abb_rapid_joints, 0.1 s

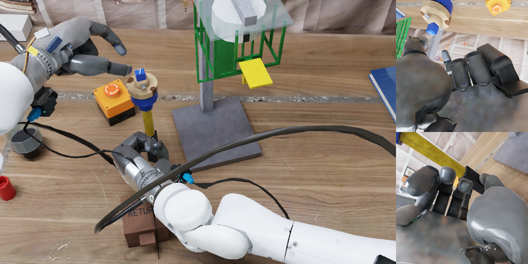R joints -16 -21 -80 -96 -134 17 31, 563 145 98, 96 -17 -21, -18 -98 -4, 19, tips -45 -145 237, -46 -176 237, -11 -127 172, 11 -127 167, 23 -134 139. L joints 45 58 8 -140 -1 51 -18, 558 170 338, 23 -52 -82, 92 40 0, 31, tips -72 144 220, -73 187 221, -32 148 128, -13 150 125, 2 166 111. Camera -5 -6 892, 60 6 -80, 7 -100 -2
T_ROB_R: MoveAbsJ [-15.9,-20.5,-79.9,-96.3,-134.0,16.8,30.7], vmax, fine, tool0;
T_ROB_R: g_MoveTo 18.9;
T_ROB_R: Set_thumb [-44.8,-145.4,236.8];
T_ROB_R: Set_index [-45.6,-175.8,237.4];
T_ROB_R: Set_middle [-10.8,-127.4,172.4];
T_ROB_R: Set_ring [10.7,-126.6,166.6];
T_ROB_R: Set_little [22.8,-134.1,139.5];
T_ROB_L: MoveAbsJ [44.8,58.0,8.0,-139.8,-1.2,51.4,-17.7], vmax, fine, tool0;
T_ROB_L: g_MoveTo 31.4;
T_ROB_L: Set_thumb [-72.2,144.2,220.0];
T_ROB_L: Set_index [-72.7,187.0,221.3];
T_ROB_L: Set_middle [-32.2,148.4,127.5];
T_ROB_L: Set_ring [-12.8,150.4,125.1];
T_ROB_L: Set_little [1.9,165.9,111.4];

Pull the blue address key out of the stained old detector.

T_ROB_R: MoveAbsJ [-15.8,-20.5,-79.9,-96.2,-134.1,16.8,30.7], vmax, fine, tool0;
T_ROB_R: g_MoveTo 0.0;
T_ROB_R: Set_thumb [-45.2,-144.7,237.0];
T_ROB_R: Set_index [-45.5,-175.5,237.3];
T_ROB_R: Set_middle [-10.8,-127.4,172.5];
T_ROB_R: Set_ring [10.7,-126.6,166.7];
T_ROB_L: g_MoveTo 33.4;
T_ROB_L: Set_thumb [-72.1,144.4,220.0];
